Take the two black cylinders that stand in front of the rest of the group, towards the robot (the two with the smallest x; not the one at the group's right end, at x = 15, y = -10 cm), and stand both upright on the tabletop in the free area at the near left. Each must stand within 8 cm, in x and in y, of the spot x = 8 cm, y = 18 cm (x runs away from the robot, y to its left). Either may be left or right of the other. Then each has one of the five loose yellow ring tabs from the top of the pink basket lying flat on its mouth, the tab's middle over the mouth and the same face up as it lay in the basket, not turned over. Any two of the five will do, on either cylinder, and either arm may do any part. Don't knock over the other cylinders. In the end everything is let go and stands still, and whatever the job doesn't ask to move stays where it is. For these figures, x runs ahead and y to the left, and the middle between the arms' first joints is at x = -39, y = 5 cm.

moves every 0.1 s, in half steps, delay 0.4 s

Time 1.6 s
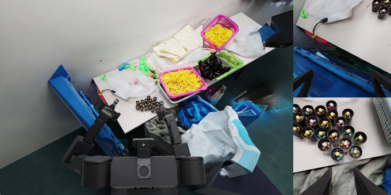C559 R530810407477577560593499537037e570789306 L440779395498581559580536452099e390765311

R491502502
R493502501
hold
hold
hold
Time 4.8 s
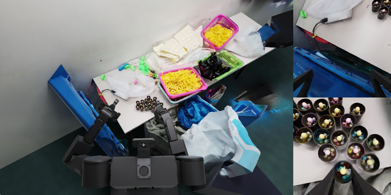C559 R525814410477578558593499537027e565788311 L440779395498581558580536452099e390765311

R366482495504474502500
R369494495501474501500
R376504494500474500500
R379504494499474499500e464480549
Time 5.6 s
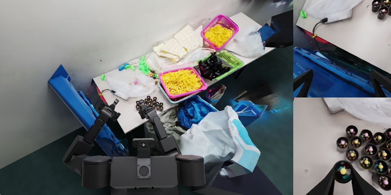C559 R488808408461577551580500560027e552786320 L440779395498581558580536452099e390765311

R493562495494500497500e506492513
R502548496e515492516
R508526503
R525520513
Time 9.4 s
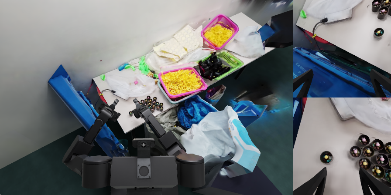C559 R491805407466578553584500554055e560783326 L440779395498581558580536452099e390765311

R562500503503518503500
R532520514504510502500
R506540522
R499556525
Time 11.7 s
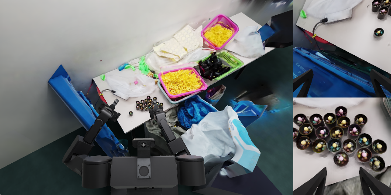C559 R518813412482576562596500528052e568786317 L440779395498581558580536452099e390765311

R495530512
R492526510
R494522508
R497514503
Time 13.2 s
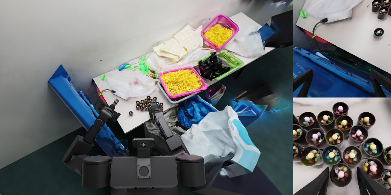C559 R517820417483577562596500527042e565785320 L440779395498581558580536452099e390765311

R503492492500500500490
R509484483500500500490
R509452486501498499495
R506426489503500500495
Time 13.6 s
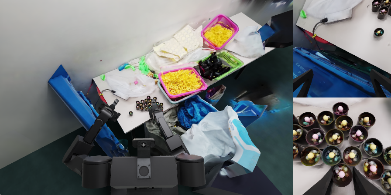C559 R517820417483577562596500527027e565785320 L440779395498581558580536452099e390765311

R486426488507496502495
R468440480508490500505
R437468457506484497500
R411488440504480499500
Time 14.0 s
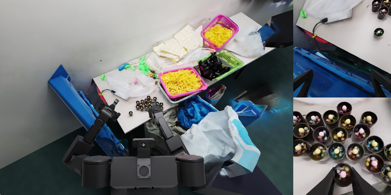C559 R514813413481578560596502528027e565785319 L440779395498581558580536452099e390765311

R383500425501478501500
R375496421500476503500
R392496434501478504500
R411504446504480502500
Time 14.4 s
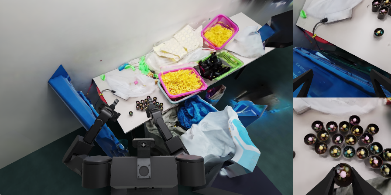C559 R503809406477577559593499538027e562786318 L440779395498581558580536452099e390765311

R444534462501488499500
R467558473
R495564486
R506556489494500497500e511500501
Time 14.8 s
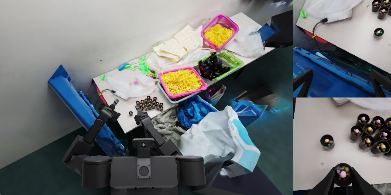C559 R482810395467576556586500551027e555788315 L440779395498581558580536452099e390765311

R505534493e515496508
R507524496
R519516507
R524516508
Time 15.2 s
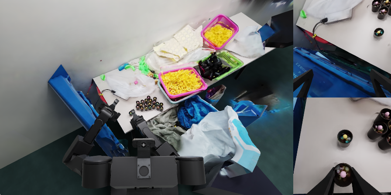C559 R479817392466576555586501551027e552789313 L440779395498581558580536452099e390765311

R521512508
R522510507
R521506508
R521506508
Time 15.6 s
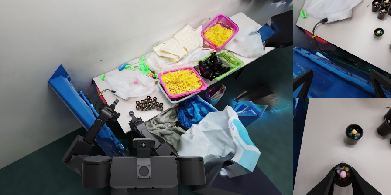C559 R476820390464576554585502553027e552789313 L440779395498581558580536452099e390765311

R521506508
R521506508
R517504507
R508504503
R504502502
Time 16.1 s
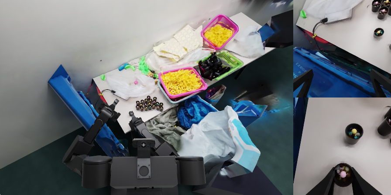C559 R477820391465576554585502553027e553789313 L440779395498581558580536452099e390765311

R506504500
R504502502
R503502500
R503502500
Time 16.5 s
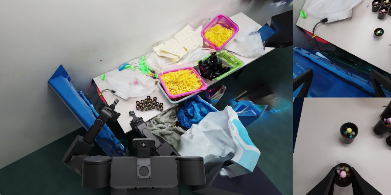C559 R479821392466576555585500552027e554789314 L440779395498581558580536452099e390765311

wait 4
R501502499500500500530
R501502499500500500530
R499500499500500500520
R493494498
R494474500
R497452500e508494517
R508416517500500500500e515486535
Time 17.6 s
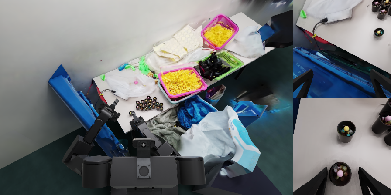C559 R480821392467577555585500552055e554789314 L440779395498581558580536452099e390765311

R520386534499498499500
R546380566493502495500
R574392584483504491500
R595404600479508486500
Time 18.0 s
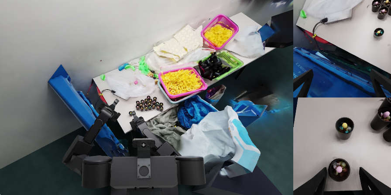C559 R482816391470581550586500552055e556786319 L440779395498581558580536452099e390765311

R601410603478510485500
R596424597474508483500e555396615
R599432594473508482500e596328639
R618436595476506473500
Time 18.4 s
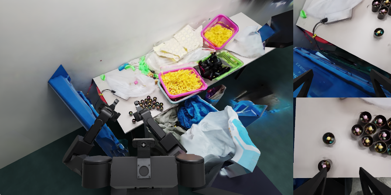C559 R494799403476589538586501550055e561777333 L440779395498581558580536452099e390765311

R635440596478506466500
R623456580481510482500e544360552
R629470575492510483500
R640482562497514494500
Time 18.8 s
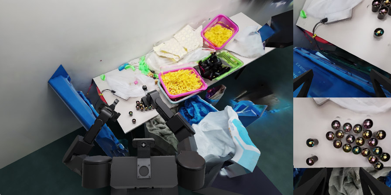C559 R514782422487598517588504547055e574749356 L440779395498581558580536452099e390765311

R643488560500516497500
R632486551501514499500e540446496
R616476551504512502500e528440501
R586498538503508494500
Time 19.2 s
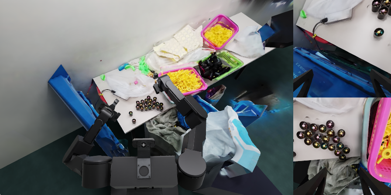C559 R538777435495599511590500543055e584727364 L440779395498581558580536452099e390765311

R551532521500508497500
R511554506
R493562498
R479552495
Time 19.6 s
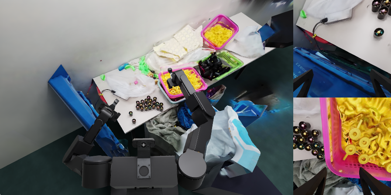C559 R558774444495599515593500537055e589721363 L440779395498581558580536452099e390765311

R471538494496496498500e475502511
R473520497e481494509
R483508499497496497500
R484494506
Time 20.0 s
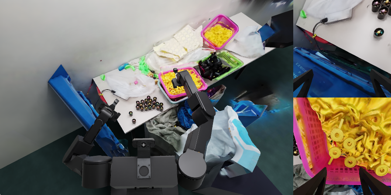C559 R561781445495599514594500534055e588721364 L440779395498581558580536452099e390765311

R480494505
R477496505
R476496503503494500500
R481496503
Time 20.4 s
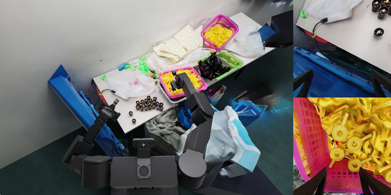C559 R561785444495599512594501534055e587722364 L440779395498581558580536452099e390765311

R490496501
R493498501
R493498501
R493498501
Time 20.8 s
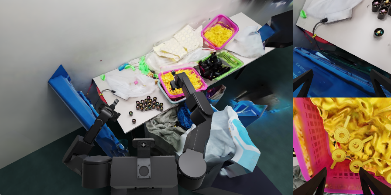C559 R559785444495599513594500535055e586722365 L440779395498581558580536452099e390765311

R494498500
R494498500
hold
hold
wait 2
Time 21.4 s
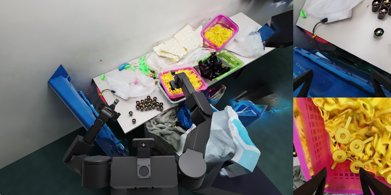C559 R558785444495599513593500536055e586721365 L440779395498581558580536452099e390765311

R496508496500500500495
R492516491500500500495
R493528493497500500490
R499538493497500500493
R503548492
R512554489493504498500
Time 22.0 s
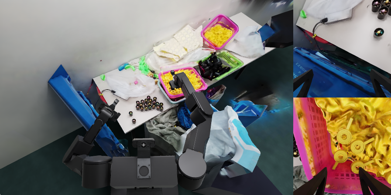C559 R557784445495599515593500536049e585722365 L440779395498581558580536452099e390765311

R517552492493506498500
R516548494496504498500
R515544492496504498500
R515542489493504498500
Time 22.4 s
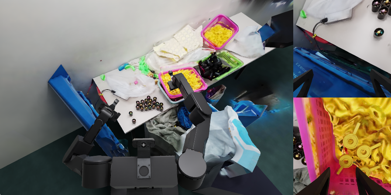C559 R555788445494599515593500538043e584723365 L440779395498581558580536452099e390765311

R515532489494504500500
R513524491496506498500
R513520491496504498500e500500500
R512518492e500498500
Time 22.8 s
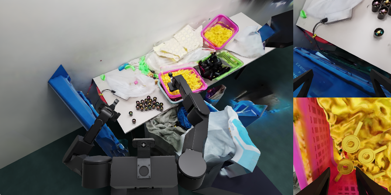C559 R555792445494599515593500538043e582724366 L440779395498581558580536452099e390765311

R516514494
R516510497
R513508496
R510504499
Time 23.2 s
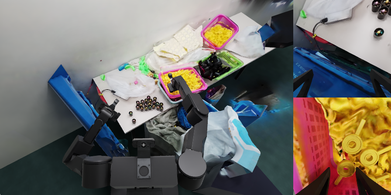C559 R555795444495599514593500538043e581725366 L440779395498581558580536452099e390765311

R509504498
R507502499
hold
hold
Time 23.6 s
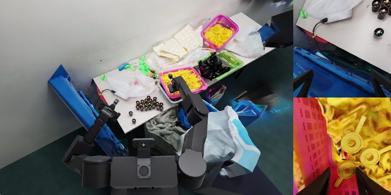C559 R556795444495599513593499537043e581725366 L440779395498581558580536452099e390765311

R503484497
R506466497
R506428497
R511400498
R510384508508498503500
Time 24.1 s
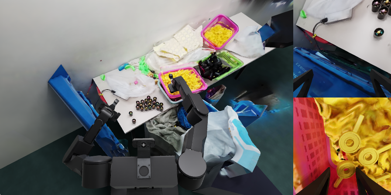C559 R557795444496599513593499536043e582724366 L440779395498581558580536452099e390765311

R503390506508496503500
R491452502506496503500
R487500504504496502500
R489532502e487500506
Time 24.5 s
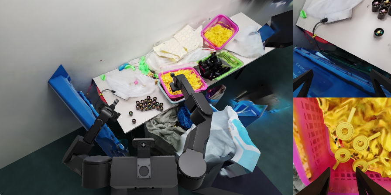C559 R560780442497599511594499535043e587720364 L440779395498581558580536452099e390765311

R489550499e481506509
R497544497
R489528499
R486518499
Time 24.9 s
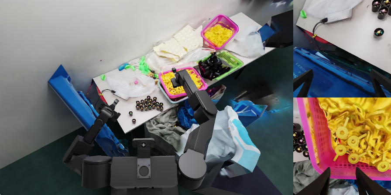C559 R559777444494599515593501535043e589717364 L440779395498581558580536452099e390765311

R487512498
R492508497
R492508497
R492508497
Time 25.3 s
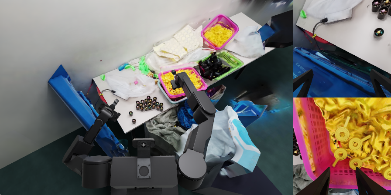C559 R559783444495599514594500535043e588718365 L440779395498581558580536452099e390765311

R492508497
R490506498
R492502500
R496500501
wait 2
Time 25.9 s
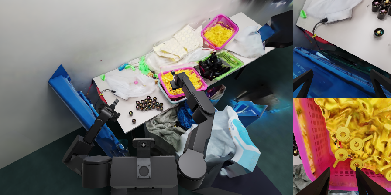C559 R558784443495599513593500536043e587718365 L440779395498581558580536452099e390765311

hold
R501508501
R501516501
R503526500
R501534499
R503536500
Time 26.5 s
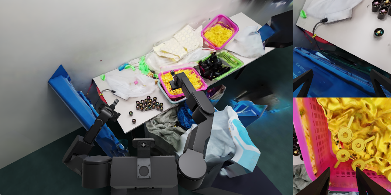C559 R558784444495599514593500536043e586719365 L440779395498581558580536452099e390765311

R503536500
R503534500
R503534500
R503528500
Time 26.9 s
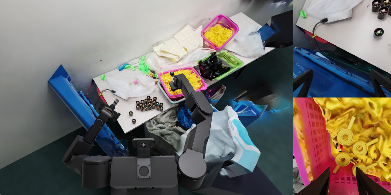C559 R557790444495599514593500537043e584721366 L440779395498581558580536452099e390765311

R503520500
R504510499
R506504500
R504502499
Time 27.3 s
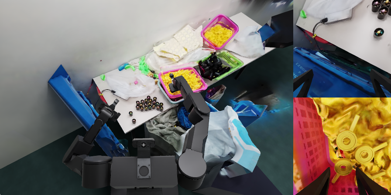C559 R557796445495599513593500536043e581723366 L440779395498581558580536452099e390765311

hold
hold
hold
R501502499499500501495
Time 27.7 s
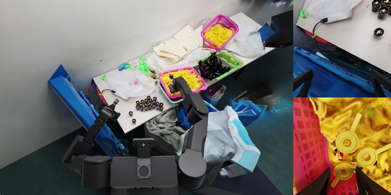C559 R558796445495599513593500536043e580723367 L440779395498581558580536452099e390765311

R501502499500500500495
R501500501500502500492
R500500500500500500492
R500498500500500500492
R499498501500500500492
R503486506501500501495
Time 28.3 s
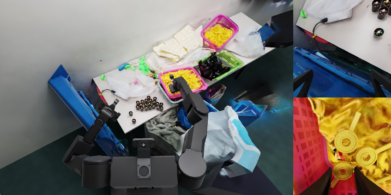C559 R558797444495599513593500536036e580723367 L440779395498581558580536452099e390765311

R505476509500500500495
R507444510501500501506
R508412509
R483402505506498503500
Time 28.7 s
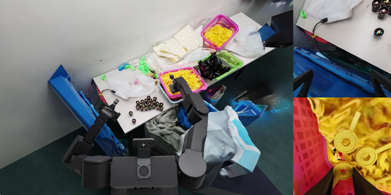C559 R558797444495599513593500536030e581723367 L440779395498581558580536452099e390765311

R475408499507498502500
R433444477504494504500
R401470462504490504500
R375482448504486504500
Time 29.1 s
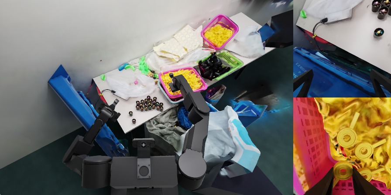C559 R557786444497599511594499535030e583720366 L440779395498581558580536452099e390765311

R369498435501486504500
R369508424500484503500e478510506
R360510419501482504500e467506511
R366514408501480501500
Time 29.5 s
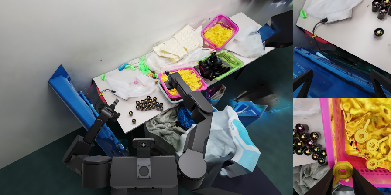C559 R543780439496599513593499536030e584719366 L440779395498581558580536452099e390765311

R375514406501482501500
R386530395500484500500
R391538388499484501500
R394536386498484504500e450522507
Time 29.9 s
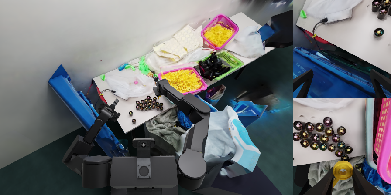C559 R521783425495599513592500539030e580723367 L440779395498581558580536452099e390765311

R397534389500484503500e443518508
R405528395500482500500
R404524403500484503500
R430540428499488501500
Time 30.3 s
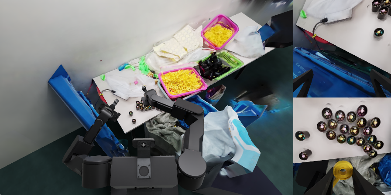C559 R500792404495599512590499544030e570729368 L440779395498581558580536452099e390765311

R448548458499492501500
R476550492
R491552514e479514495
R500538518e486506499
